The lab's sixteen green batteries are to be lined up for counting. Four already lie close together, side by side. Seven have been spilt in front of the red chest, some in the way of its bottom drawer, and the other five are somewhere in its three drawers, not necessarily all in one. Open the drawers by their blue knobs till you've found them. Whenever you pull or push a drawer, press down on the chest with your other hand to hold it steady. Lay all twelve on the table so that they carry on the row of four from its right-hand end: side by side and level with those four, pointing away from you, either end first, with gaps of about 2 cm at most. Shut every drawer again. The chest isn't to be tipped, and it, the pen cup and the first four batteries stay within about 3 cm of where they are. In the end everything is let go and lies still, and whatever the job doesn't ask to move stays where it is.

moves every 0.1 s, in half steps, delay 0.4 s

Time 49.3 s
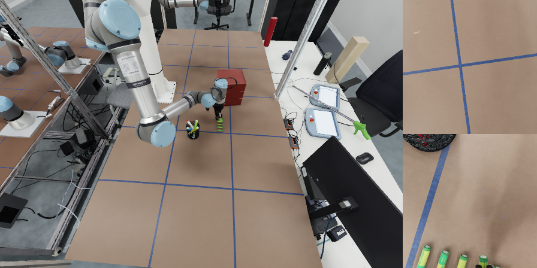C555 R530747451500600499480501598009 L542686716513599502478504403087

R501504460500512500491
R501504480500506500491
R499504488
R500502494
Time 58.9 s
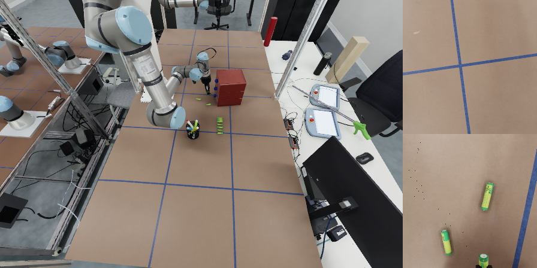C555 R515737511516599501495500600009 L542686716513599502478504403087

R502496498
hold
hold
hold
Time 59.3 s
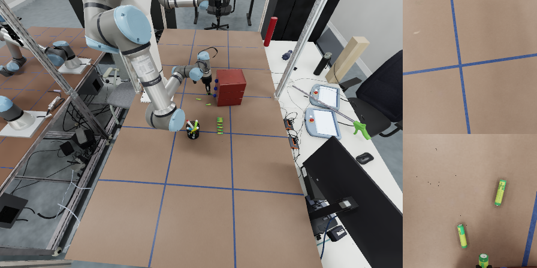C555 R516733506516599501496500600009 L542686716513599502478504403087

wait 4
R516514467
R554542376498504502491
R597572247496508504491
R588566261496508504491
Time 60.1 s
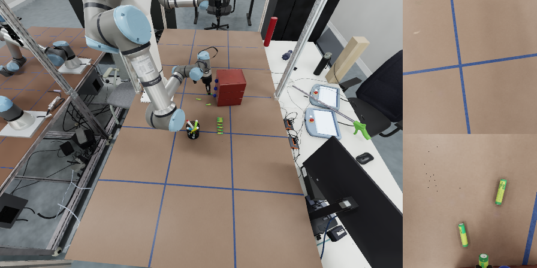C555 R516733506516599501496500600009 L542686716513599502478504403087

R567548307498506502491
R570552233498510504491
R550538288500508502491
R553542192500512504491
R535530255500510504491
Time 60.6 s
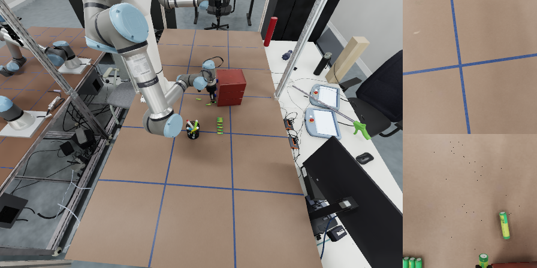C555 R524739485515599499498501600009 L542686716513599502478504403087

R524524212502510504491
R511516285502508504491
R503510307502508502491
R497506370
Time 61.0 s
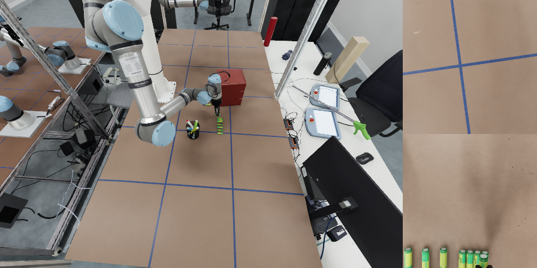C555 R532745457514599498502501600009 L542686716513599502478504403087

R496502416
R497500452
R498500476
R499500488
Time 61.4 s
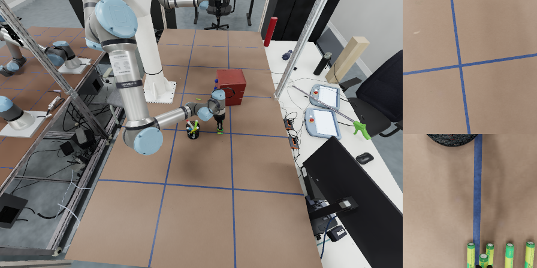C555 R534747429512599499506501600009 L542686716513599502478504403087

hold
R500500506
R501500508
R501500510
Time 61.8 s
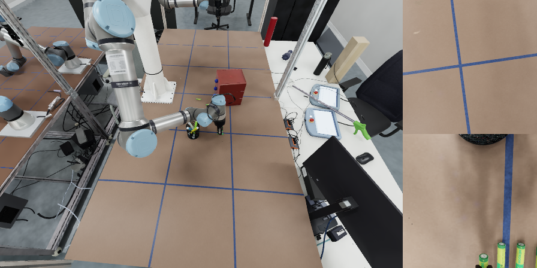C555 R534747420512599499507500600009 L542686716513599502478504403087

R501500510
R501500510
R501500510
R499500508
R498502506
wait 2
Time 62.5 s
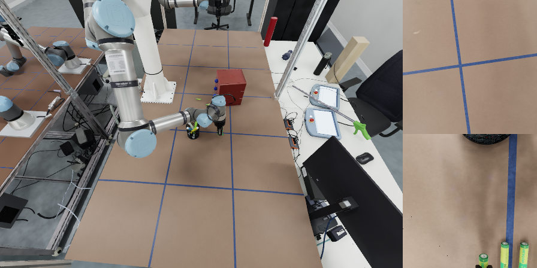C555 R534747420512599499507500600009 L542686716513599502478504403087

hold
hold
hold
R500512502
